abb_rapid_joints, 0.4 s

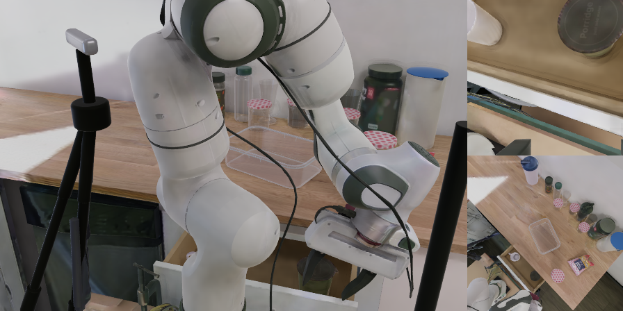R joints -37 -17 -24 -165 4 129 -29, 146 -189 -30, -7 40 -92, 21 -89 -40, 82. Camera -612 -202 620, 87 24 -43, 27 -96 0
MoveAbsJ [-37.1,-17.3,-24.1,-165.4,3.5,128.8,-28.7], vmax, fine, tool0;
g_MoveTo 82.4;

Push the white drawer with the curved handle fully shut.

MoveAbsJ [-35.8,-5.3,-24.3,-166.0,10.4,136.8,-31.1], vmax, fine, tool0;
g_MoveTo 82.6;
